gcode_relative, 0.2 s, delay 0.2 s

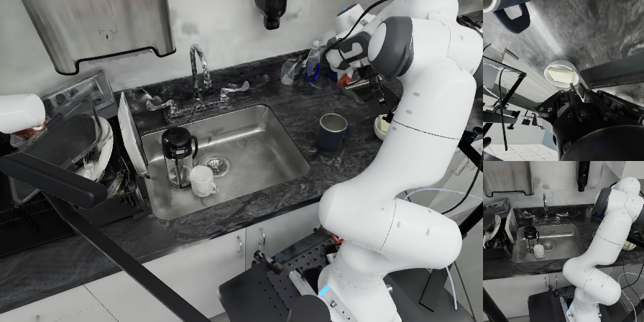R 407 -474 259, -52 -30 -80, 71 -68 -21, 18. Camera -153 403 997, 57 -32 -75, -49 -87 0

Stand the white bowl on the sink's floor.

G91 G1 X0.3 Y0.6 Z0.6 A0.1 B-0.1 C0.0 S18.1
